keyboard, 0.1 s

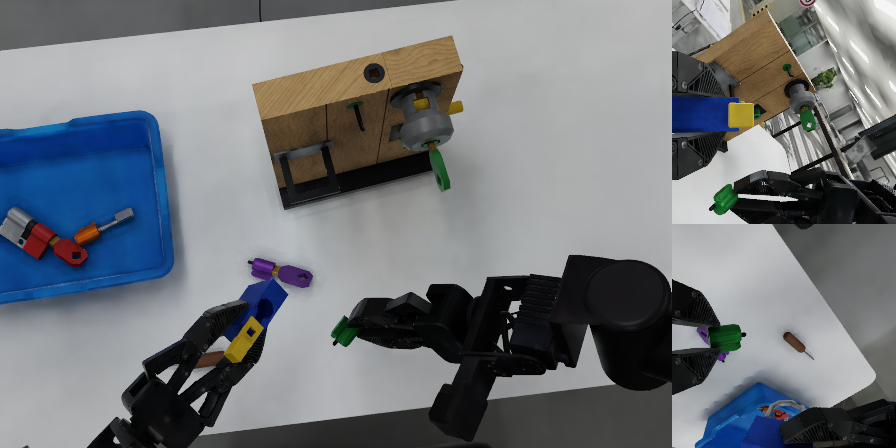R 33 1019 103, -71 70 9, -58 -65 49, 20. L -102 953 100, 65 12 75, 63 47 -62, 28. Camera 1178, 0 98 22, 100 0 0

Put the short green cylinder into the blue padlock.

R> d5 r7 w2 i3 q1 j1 x20 L> d3 f1 s2 k3 e1 l1 x28
